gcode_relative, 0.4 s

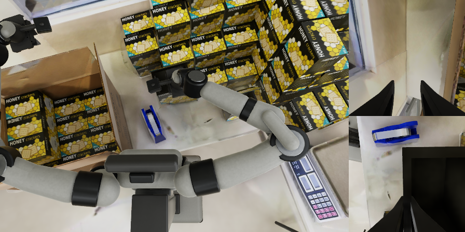R 299 -69 340, 3 23 -97, 97 23 9, 7. L 438 400 493, 42 -3 -90, -88 -24 -41, 31. Camera -63 -99 1176, 30 3 -95, -1 -100 -3

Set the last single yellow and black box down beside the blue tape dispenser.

T1 G91 G1 X-29.6 Y-86.4 Z-48.1 A0.1 B0.8 C1.6 S1.2
T2 G91 G1 X0.0 Y0.0 Z0.0 A0.0 B0.0 C0.0 S32.4
